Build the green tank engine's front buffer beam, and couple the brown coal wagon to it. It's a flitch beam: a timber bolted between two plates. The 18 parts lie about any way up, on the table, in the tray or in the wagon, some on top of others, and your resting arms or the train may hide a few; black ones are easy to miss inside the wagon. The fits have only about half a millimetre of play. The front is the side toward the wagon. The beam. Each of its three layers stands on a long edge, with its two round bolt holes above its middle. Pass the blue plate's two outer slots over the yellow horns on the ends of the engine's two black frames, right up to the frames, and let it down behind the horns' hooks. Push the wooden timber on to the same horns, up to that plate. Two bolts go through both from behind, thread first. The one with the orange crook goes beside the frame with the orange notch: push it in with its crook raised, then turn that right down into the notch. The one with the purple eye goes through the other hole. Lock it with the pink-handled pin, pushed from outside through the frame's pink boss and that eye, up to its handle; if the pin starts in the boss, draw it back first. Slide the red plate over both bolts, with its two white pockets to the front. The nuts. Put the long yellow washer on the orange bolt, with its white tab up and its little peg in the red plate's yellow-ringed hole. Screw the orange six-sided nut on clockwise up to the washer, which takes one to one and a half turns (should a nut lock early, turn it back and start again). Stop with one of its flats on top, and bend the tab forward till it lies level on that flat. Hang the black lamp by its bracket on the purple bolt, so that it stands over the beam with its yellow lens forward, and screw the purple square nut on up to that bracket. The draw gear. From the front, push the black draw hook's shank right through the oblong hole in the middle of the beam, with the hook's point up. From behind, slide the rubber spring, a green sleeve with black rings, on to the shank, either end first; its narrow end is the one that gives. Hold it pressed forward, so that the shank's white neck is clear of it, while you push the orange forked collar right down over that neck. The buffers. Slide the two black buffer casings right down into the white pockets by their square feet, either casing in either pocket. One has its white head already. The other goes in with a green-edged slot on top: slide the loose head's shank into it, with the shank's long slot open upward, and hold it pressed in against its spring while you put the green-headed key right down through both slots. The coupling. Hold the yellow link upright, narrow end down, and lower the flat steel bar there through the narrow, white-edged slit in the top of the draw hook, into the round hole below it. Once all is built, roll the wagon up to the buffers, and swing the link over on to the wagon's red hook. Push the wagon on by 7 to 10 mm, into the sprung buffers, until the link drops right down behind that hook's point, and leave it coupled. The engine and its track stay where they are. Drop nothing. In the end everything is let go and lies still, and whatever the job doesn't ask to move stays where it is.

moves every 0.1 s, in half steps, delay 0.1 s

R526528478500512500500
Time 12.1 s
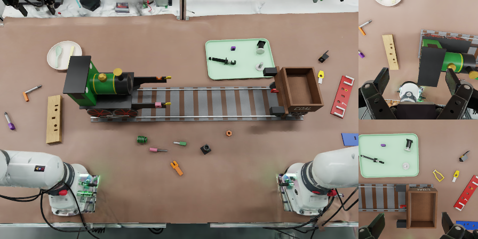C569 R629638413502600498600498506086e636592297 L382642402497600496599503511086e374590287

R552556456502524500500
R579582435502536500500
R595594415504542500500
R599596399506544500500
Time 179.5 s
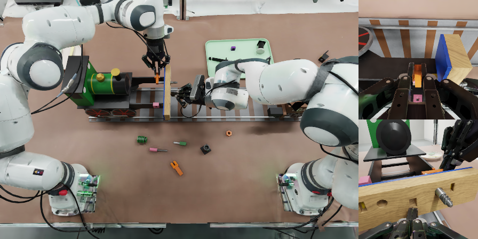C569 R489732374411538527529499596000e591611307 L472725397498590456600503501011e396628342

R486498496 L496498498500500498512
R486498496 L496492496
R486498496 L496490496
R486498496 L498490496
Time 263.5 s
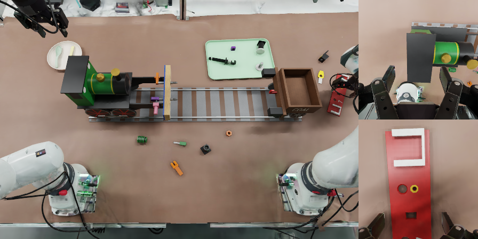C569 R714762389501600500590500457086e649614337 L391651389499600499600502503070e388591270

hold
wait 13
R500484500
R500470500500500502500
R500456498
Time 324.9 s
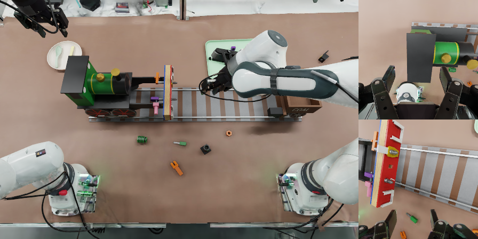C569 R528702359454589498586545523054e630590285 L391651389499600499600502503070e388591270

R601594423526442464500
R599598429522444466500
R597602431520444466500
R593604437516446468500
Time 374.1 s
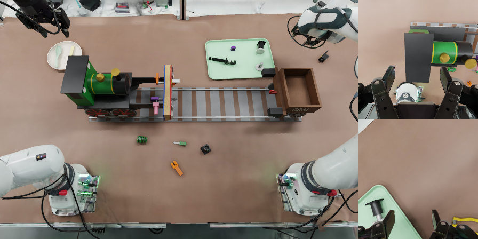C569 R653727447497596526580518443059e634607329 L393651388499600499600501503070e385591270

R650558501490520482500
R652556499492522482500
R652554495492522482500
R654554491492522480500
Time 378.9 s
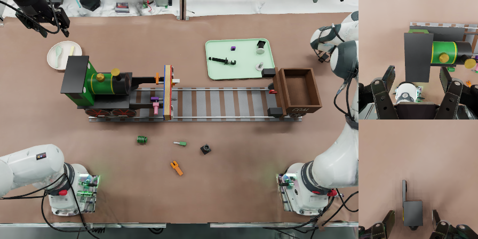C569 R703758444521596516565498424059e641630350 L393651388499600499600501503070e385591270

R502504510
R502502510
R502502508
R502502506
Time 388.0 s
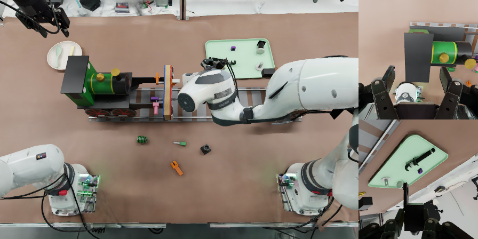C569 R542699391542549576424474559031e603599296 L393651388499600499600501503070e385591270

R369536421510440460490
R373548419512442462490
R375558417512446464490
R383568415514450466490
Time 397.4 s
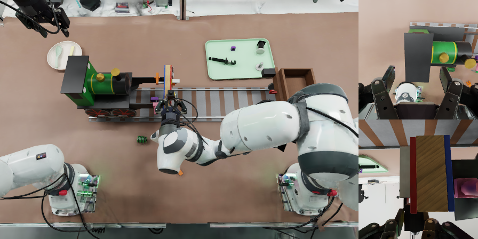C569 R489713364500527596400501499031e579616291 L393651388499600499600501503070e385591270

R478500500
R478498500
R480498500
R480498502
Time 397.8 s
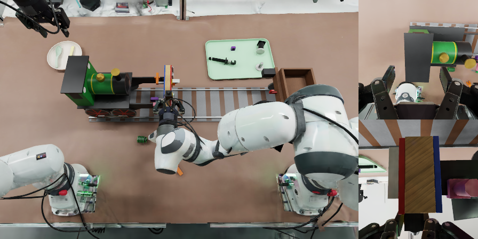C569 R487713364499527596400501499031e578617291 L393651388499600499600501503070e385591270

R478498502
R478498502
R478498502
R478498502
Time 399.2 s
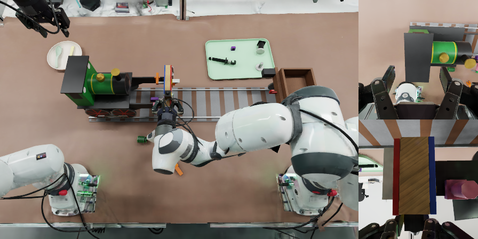C569 R486713364501527596400503501031e577618291 L393651388499600499600501503070e385591270

R500498500500500500530
R500498500500500500524
R500500500500500500513
hold
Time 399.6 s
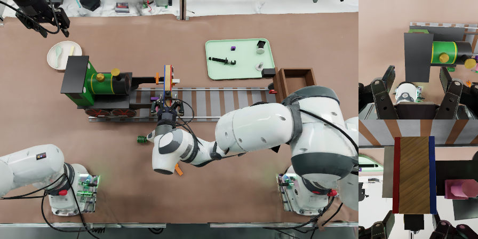C569 R486713364501526596400503501060e577618291 L393651388499600499600501503070e385591270

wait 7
R500494478
R498488458
R503464442500500502491
R509442434498500502491
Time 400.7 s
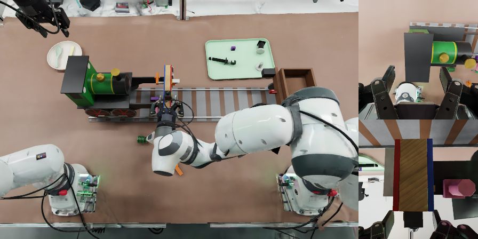C569 R485713362501526597400503500061e577618290 L393651388499600499600501503070e385591270

R524406462496502510491
R540380494494506518500
R564370533492512540500
R585374557487516556500
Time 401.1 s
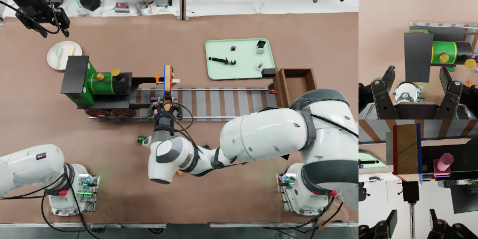C569 R485701356501526597400497502052e582613287 L393651388499600499600501503070e385591270

R601394575483522576500
R611416581481524590500
R617434585481528596500
R621446585481530600500
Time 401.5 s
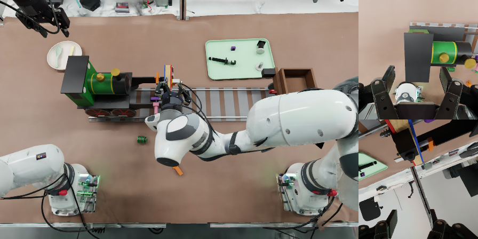C569 R495683368502531595408463514052e596602289 L393651388499600499600501503070e385591270

R623460585481534598500
R623468585481534596500
R623478587481536594500
R621486587481536592500
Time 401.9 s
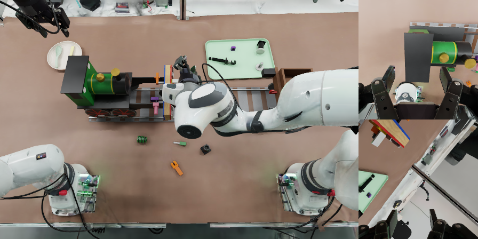C569 R510676384502539592439427532052e610595290 L393651388499600499600501503070e385591270

R619494587481538590500
R617500587483538588500
R615508587483540586500
R613516587485542584500
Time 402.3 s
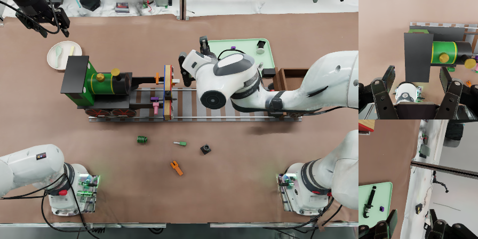C569 R526675400501547588483413547052e619593291 L393651388499600499600501503070e385591270

R611526587485542582500
R607532585487544580500
R603542583487544580500
R597552583487546578500
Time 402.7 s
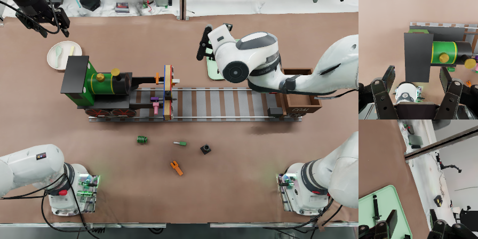C569 R543678416501554584529419552052e623592294 L393651388499600499600501503070e385591270

R589568583485548578500
R583580585485548576500
R575592587485550576500
R567598589485552574500
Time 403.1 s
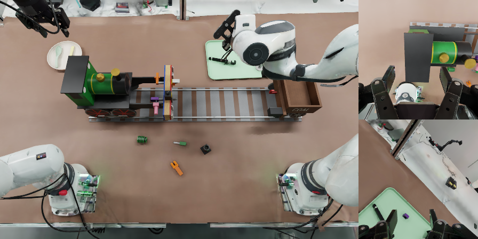C569 R556685427500560580564438546052e624593299 L393651388499600499600501503070e385591270

R559610587487552570500
R551618582487550568500
R543628574487546562500
R539636566487542556500
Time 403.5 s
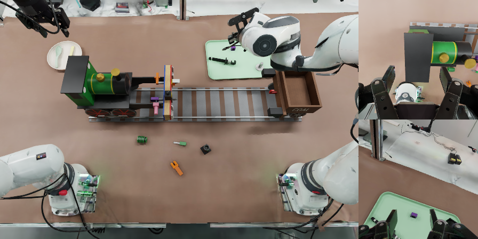C569 R569701440500565576593472524052e619599311 L393651388499600499600501503070e385591270

R531642558490534546500
R528646552492528538500
R518650542494518528500
R510652534494510520500
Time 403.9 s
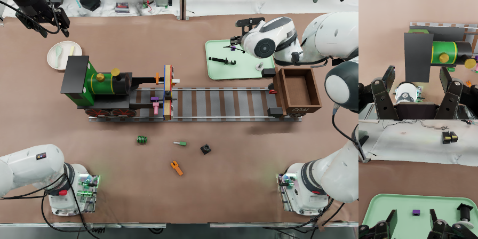C569 R576721447500568573599492508052e613608324 L393651388499600499600501503070e385591270

R502646530494506514500
R502640532496504510500
R500612542498502508500
R498588550498502508500
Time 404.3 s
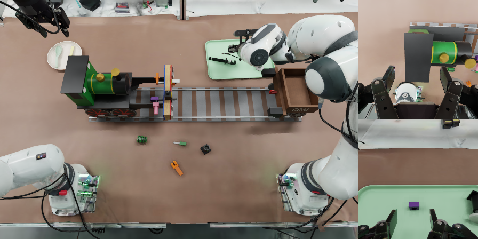C569 R577742451499569572600496505052e609619335 L393651388499600499600501503070e385591270

R496552540498502508500
R498528526498502508500
R496512510498502508500
R498506498496502510500
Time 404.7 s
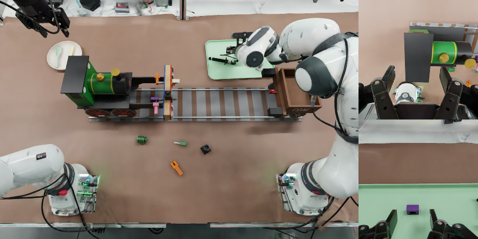C569 R577750457500569573600496505052e609628342 L393651388499600499600501503070e385591270

R500504494496502510500
R502506492496502508500
R504508492496502508500
R504508492496502508500
R504508492496502508500
R504508492496502508500
R504508492496502508500
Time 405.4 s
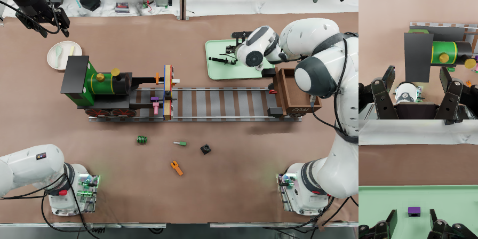C569 R576750458499568573600496505052e609628342 L393651388499600499600501503070e385591270

R504508492496500508500
R504504494496500506500
R502502496
hold
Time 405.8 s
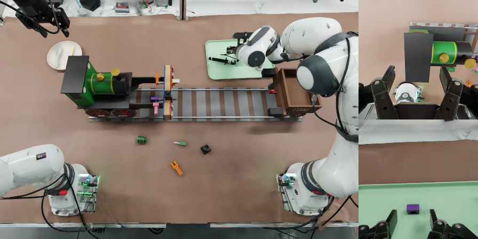C569 R577751457498569572600499504052e610628343 L393651388499600499600501503070e385591270

R494498496
R494498496
R496498496
R496498498
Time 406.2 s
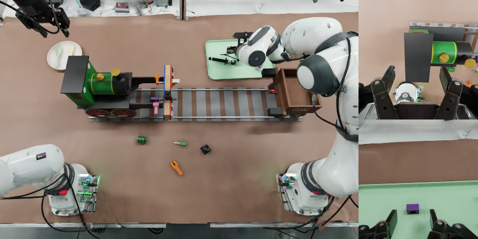C569 R577751457497570572600500504052e611628343 L393651388499600499600501503070e385591270

hold
hold
hold
hold
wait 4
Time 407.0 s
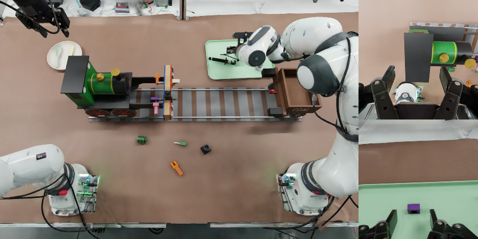C569 R577751457497570572600500504052e611628343 L393651388499600499600501503070e385591270

R498510504498498500500
R498520510496496500500
R498526514494496500500
R500530518494496500500
R502528518494496498500
R502526518
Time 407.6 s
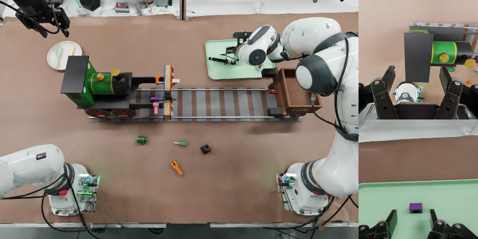C569 R576752458495571570600502506052e611630344 L393651388499600499600501503070e385591270

R502524520
R502522520
R504524522
R504520518
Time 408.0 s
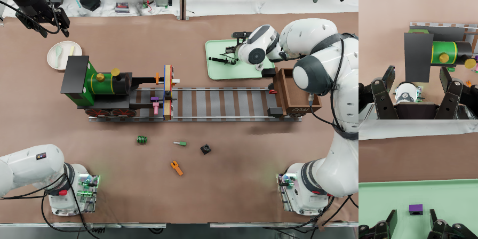C569 R576755459494572569600502506052e610633346 L393651388499600499600501503070e385591270

R506518514
R506514510
R506510508
R504508508
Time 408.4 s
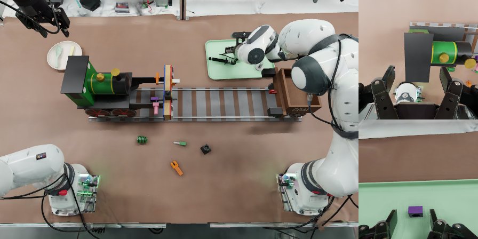C569 R576756461494572569600502506052e610634347 L393651388499600499600501503070e385591270

R504508506
R506508506
R506508506
R506508506
R506508506
R506508506
R506508506
R506508504
R504508504
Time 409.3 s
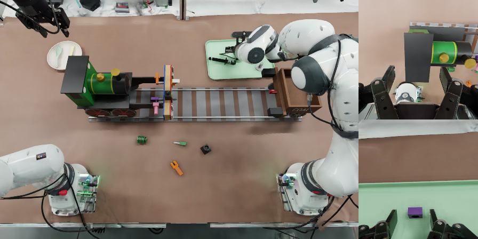C569 R576756461494572569600502506052e610635347 L393651388499600499600501503070e385591270

R502506502
hold
hold
hold
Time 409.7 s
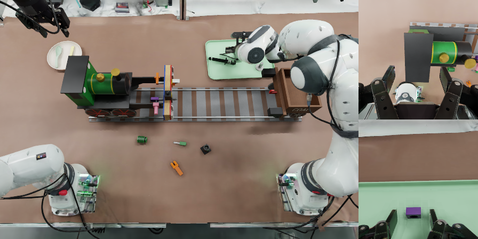C569 R576757461495572569600501507052e610636347 L393651388499600499600501503070e385591270

hold
R498500500500500500460
R500500500500500500460
R500500500500500500460
R500500500500500500462
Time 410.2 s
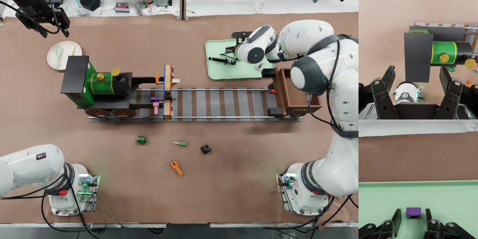C569 R576757461495572569600501507031e610636347 L393651388499600499600501503070e385591270

R500500500500500500476
R500500500500500500477
R500500500500500500477
R500500500500500500477
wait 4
R498480500
R498458500
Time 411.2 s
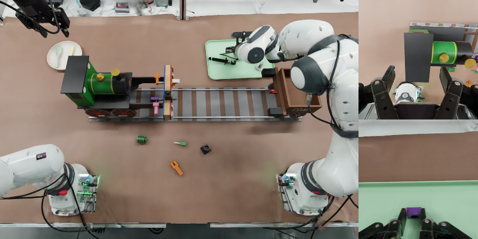C569 R576757462495572569600501507023e610636347 L393651388499600499600501503070e385591270

R500440498
R504424496
R504414492
R504414484
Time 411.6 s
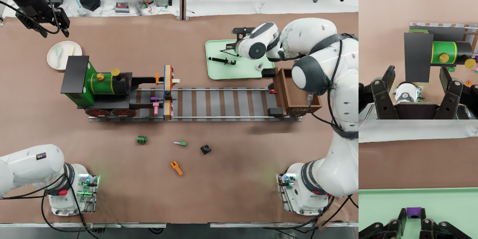C569 R576753463494573568600502507023e611634347 L393651388499600499600501503070e385591270

R506438476
R508462470
R510482468
R512490470
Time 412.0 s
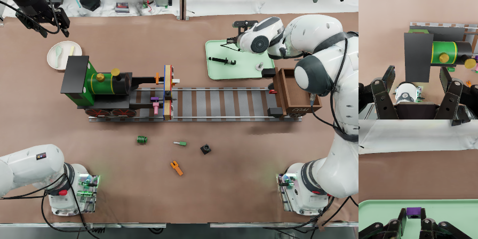C569 R575743465493572569600502508023e610630344 L393651388499600499600501503070e385591270

R512492472
R512490474
R510488476
R510488476
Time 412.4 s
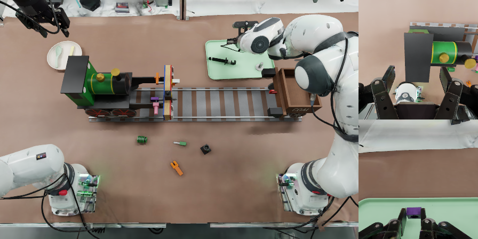C569 R575743464493572569600502508023e610629344 L393651388499600499600501503070e385591270

R510488476
R510488476
R510488476
R510488476
R510488476
R508488478
R508492482
R506496488
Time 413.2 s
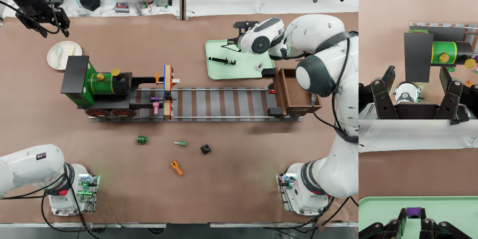C569 R575742463493572569600501508023e610628342 L393651388499600499600501503070e385591270

R506502494
R506506498
R506506500
R504506500
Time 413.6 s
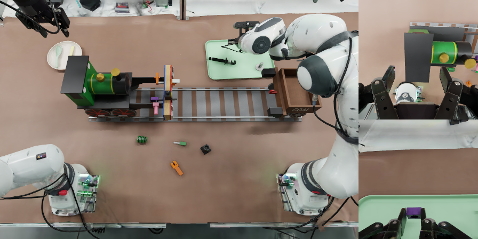C569 R576741461494573568600501508023e610626341 L393651388499600499600501503070e385591270

R504504500
R504504500
R504504500
R504504500
R504504502
R484494488496514520490
R462482472490524542490
R440476457481534560490
R430470449475538570490
R430472445471542572490
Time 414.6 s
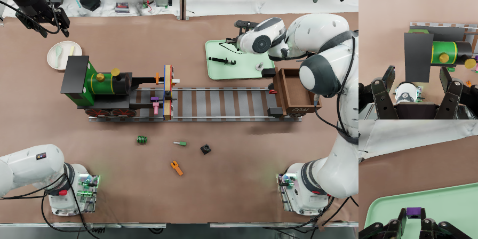C569 R571740459489574567599515499023e611625341 L393651388499600499600501503070e385591270

R431476441469544572490
R427484437465546570490
R423486435463546570490
R421490433459544568490
